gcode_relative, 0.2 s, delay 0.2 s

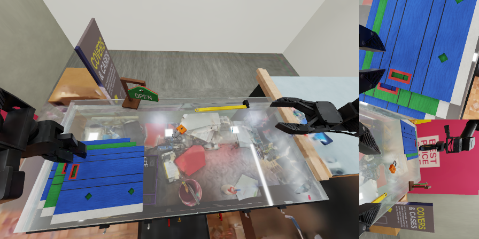R 371 -331 316, 23 95 -21, 97 -23 -1, 80. L 289 308 234, -1 -2 -100, -27 96 -1, 30. Camera 164 26 656, 50 -10 -86, -8 -99 7

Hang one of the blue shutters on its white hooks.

T1 G91 G1 X0.0 Y0.0 Z0.0 A0.0 B0.0 C0.0 S80.1
T2 G91 G1 X-3.0 Y9.0 Z0.8 A0.2 B-0.2 C-2.7 S29.3
